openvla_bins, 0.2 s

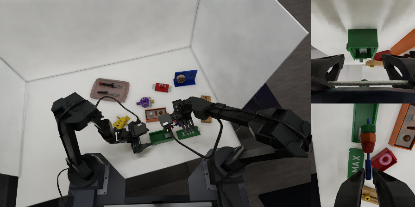R 114 90 855, -8 42 90, -36 -86 37, 10. L -36 171 905, 74 13 66, -24 -86 44, 67. Camera 942, -1 -47 -88

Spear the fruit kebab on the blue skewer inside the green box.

116 143 139 115 116 145 0 128 128 128 128 128 128 255
